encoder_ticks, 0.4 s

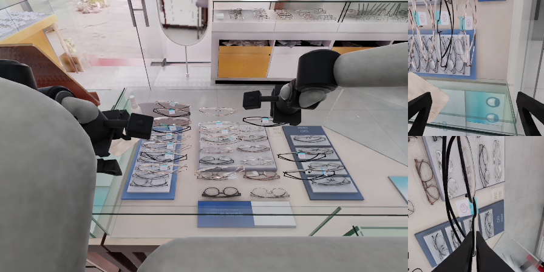R joints -82 46 -87 -110 30 57 -18, 514 -150 286, 45 -6 -89, 88 -14 46, 3. L joints -48 111 -53 -149 14 22 -49, 354 250 315, 17 -17 -97, -99 0 -17, 89. Torso joints 639. Base. Camera 64 61 668, 70 1 -71, 0 -100 -1
1115,2571,1064,800,2388,2691,1845,3,1498,3311,1442,350,2204,2295,1491,89,639,0,0,2048

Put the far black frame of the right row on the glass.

1098,2757,983,743,2309,2575,1843,0,1498,3311,1442,350,2204,2295,1491,89,639,0,0,2047
